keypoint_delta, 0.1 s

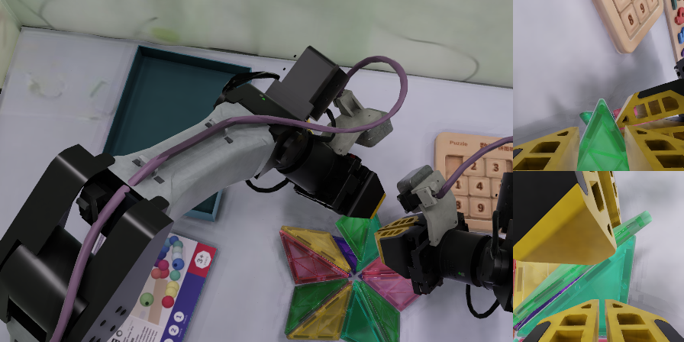R 160 780 207, -68 63 37, 68 36 63, 4. L 131 761 248, 68 70 -22, 53 -67 -52, 30. Camera 817, 0 94 35, 100 0 0

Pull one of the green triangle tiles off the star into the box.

R500500500497498497503502503 L498501497487516510504492492
